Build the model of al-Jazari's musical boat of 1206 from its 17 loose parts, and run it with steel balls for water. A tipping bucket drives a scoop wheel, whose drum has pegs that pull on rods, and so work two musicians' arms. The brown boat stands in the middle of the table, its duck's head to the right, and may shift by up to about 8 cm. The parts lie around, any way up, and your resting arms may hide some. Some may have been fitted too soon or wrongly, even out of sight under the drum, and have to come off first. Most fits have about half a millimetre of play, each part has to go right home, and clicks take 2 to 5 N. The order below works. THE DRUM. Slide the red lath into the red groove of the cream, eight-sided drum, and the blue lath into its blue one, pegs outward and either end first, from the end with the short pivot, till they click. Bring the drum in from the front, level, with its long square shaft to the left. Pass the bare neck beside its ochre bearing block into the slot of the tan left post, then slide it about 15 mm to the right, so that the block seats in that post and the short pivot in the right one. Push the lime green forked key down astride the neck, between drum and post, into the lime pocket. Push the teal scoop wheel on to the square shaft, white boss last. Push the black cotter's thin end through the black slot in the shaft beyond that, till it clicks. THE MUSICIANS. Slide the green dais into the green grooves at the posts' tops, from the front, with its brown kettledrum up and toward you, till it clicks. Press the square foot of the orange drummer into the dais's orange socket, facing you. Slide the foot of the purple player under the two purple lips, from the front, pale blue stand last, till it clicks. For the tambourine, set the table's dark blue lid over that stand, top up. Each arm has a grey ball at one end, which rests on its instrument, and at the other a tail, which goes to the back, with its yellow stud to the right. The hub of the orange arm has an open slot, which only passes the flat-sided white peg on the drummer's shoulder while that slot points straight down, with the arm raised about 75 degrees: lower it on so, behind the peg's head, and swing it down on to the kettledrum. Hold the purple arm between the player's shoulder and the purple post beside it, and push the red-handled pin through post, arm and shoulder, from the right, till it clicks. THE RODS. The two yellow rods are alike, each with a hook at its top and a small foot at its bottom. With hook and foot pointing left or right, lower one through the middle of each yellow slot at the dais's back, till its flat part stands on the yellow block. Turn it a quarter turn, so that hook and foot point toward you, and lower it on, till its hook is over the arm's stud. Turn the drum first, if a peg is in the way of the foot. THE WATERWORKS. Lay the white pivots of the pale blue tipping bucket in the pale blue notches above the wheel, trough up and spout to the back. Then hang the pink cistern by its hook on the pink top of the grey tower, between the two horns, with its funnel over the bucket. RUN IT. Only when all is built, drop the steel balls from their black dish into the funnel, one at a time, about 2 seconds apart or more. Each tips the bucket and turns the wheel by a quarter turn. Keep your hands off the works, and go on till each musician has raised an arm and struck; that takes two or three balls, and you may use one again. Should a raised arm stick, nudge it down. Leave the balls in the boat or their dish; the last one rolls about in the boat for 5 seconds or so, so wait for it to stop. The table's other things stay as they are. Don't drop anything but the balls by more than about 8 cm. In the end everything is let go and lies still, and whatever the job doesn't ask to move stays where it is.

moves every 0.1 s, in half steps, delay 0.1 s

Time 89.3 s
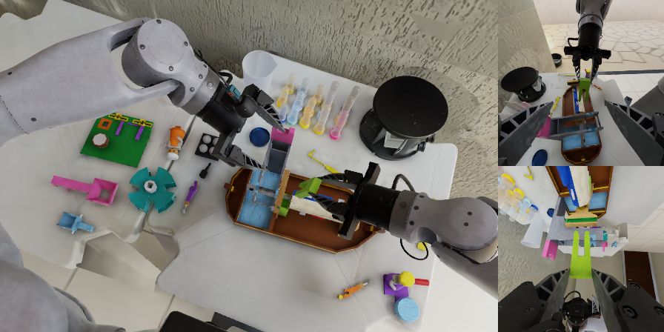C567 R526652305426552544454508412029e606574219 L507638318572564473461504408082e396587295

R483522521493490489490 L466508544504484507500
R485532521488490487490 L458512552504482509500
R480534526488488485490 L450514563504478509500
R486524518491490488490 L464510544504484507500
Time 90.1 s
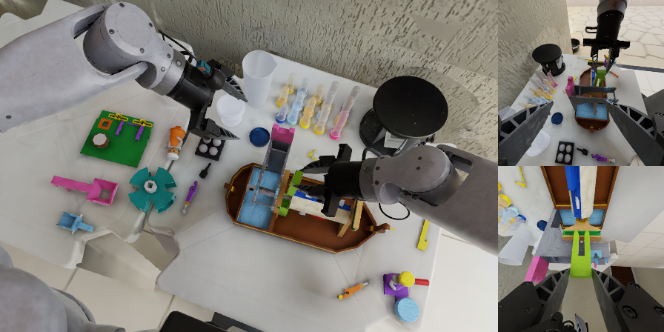C567 R521663312432569525467502405029e598572241 L492643337569572493483506402082e391586290

R497510505497496495490 L464510543503484505500
L456514553504482507500
L448518561504478507500
L465512542503484505500
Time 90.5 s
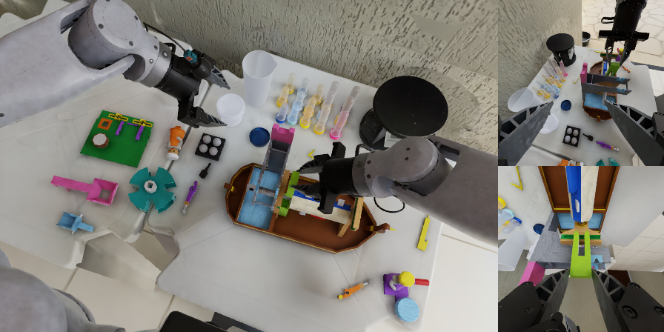C567 R520665312433571521470500405029e596572245 L485645346566575503495508400082e390585288

L464512543503484505500
L453516551506480507500
L447518557506478507500
L463514539503484505500
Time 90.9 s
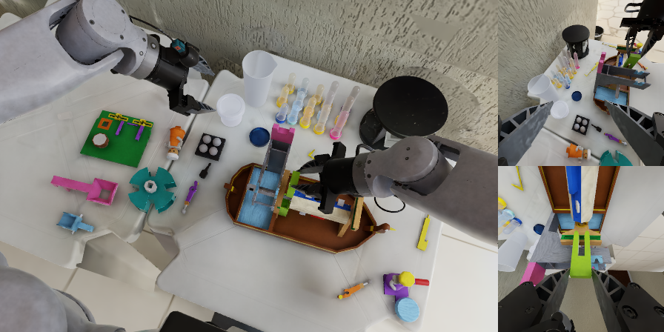C567 R520665312433572521470500405029e596572245 L478647354563577512505511401082e390585288

L467510533501486504500
L469508531501488504500
L469508531503488503500
L475508525503490503500
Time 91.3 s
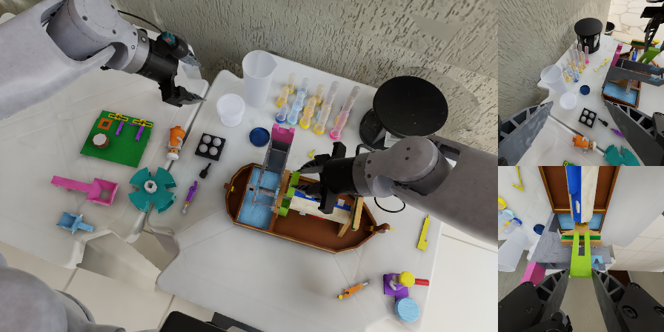C567 R520665312433572521470500405029e596572245 L472649362560578519515513402082e389585287

L478508520501490504500
L481506515501492502500
L485504512
L487504512502496501500
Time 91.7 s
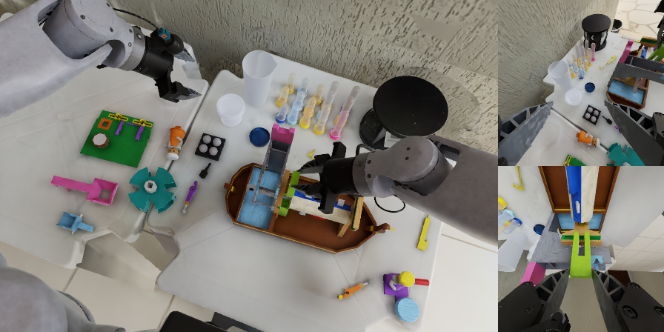C567 R520665312433572521470500405029e596572245 L468649366557579524520515403082e389585287

L488504511502494501500
L488506509
L487504507501496502500
L487504507
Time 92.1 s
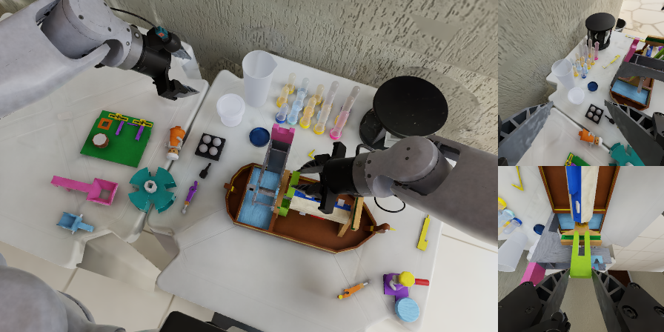C567 R520665312433572521470500405029e596572245 L467650368556578526523516404082e389586287

L491504506
L493502504
L496502501
L496502501
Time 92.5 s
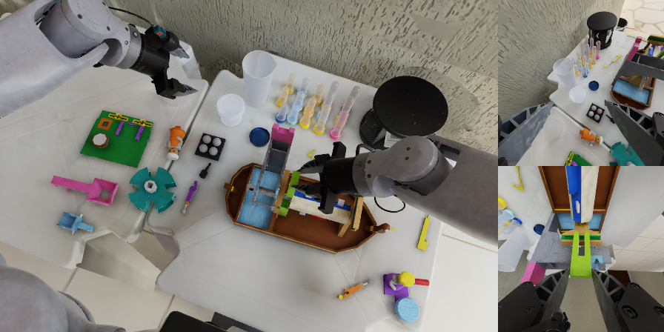C567 R520665312433572521470500405029e596572245 L466650369556579527523516404082e389586287

L496502501
L496502501
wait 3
R500504500
R500508500
R500508500
R500508500502502501490
R502510499
R501508496
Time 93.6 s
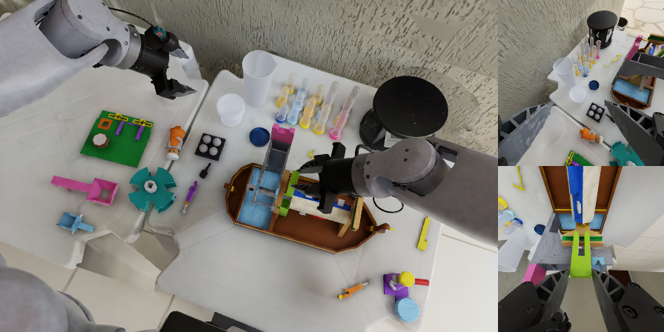C567 R520666313433571522469501405029e596573245 L466650369555579527523516404082e389586287

R501504498
hold
hold
R502506499
R502508499
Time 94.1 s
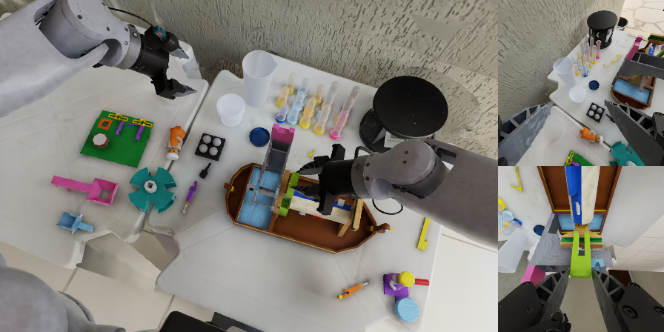C567 R520667313433571522469500405029e596574245 L466650369555579527523516404082e389586287

R502508499
R500504500
R500506500
R498510501
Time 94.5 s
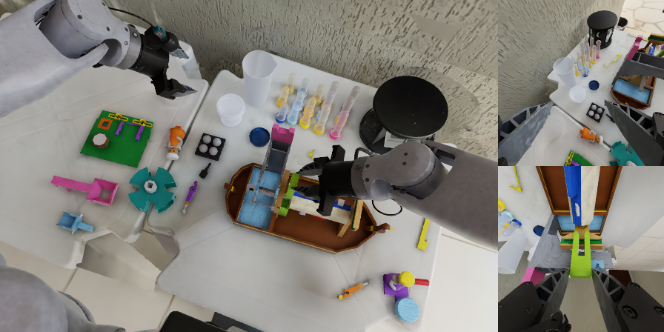C567 R520668312433571522469500405029e596574245 L466650369555579527523516404082e389586287

R498514501
R498510499
R499510498
R498510501
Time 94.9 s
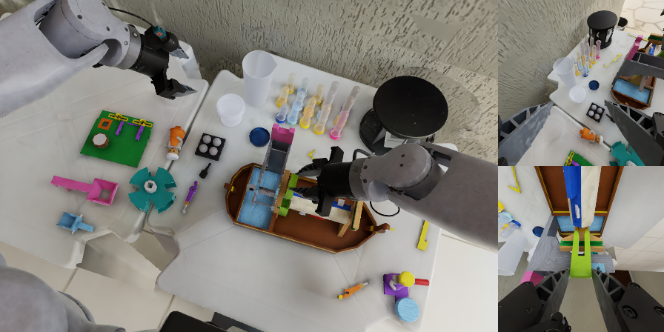C567 R520670313433571522469500405029e595575246 L466650369555579527523516404082e389586287

R498512501
R498508501
R498508501
R498510501
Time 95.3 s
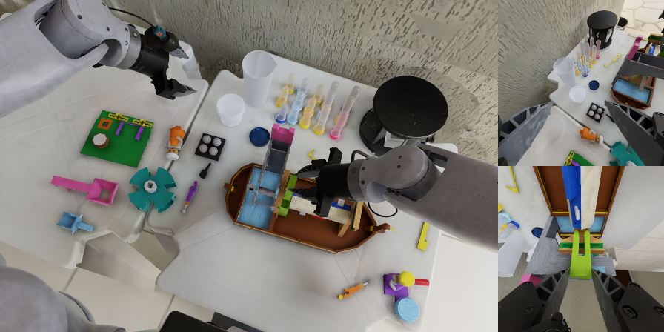C567 R520671313433571522469500405029e595576247 L466650369555579527523516404082e389585287

R498512499
R498510499
R500510500
R500510500
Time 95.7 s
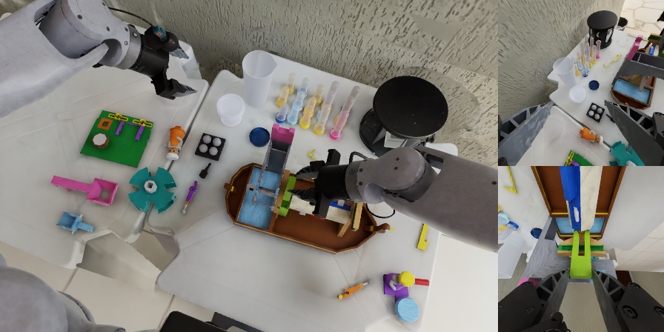C567 R519673313433571522469500405029e594577247 L466650369555579527523516404082e389585287

R500512500
R499512498
R499512498
R500512500
